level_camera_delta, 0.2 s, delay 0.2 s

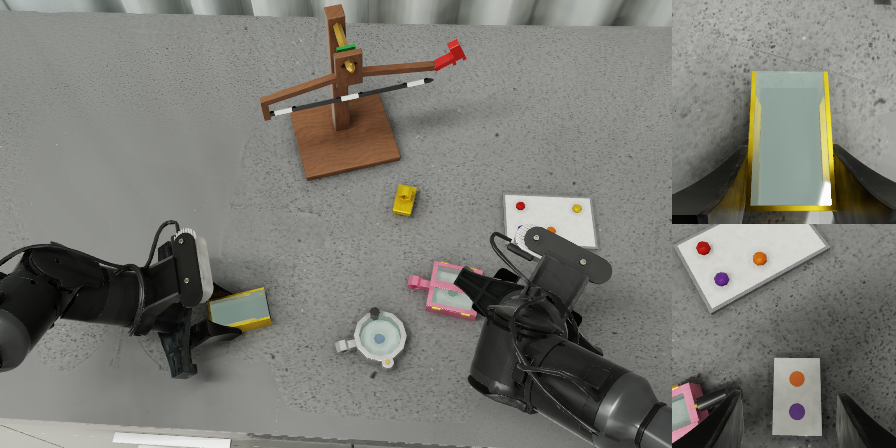R 184 658 243, 31 82 49, 81 4 -58, 47. L -164 695 250, 60 79 14, 24 -1 -97, 40. Camera 715, -4 88 47, 100 4 0

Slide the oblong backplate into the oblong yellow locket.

R502510497497500497501 L500500500500500500460
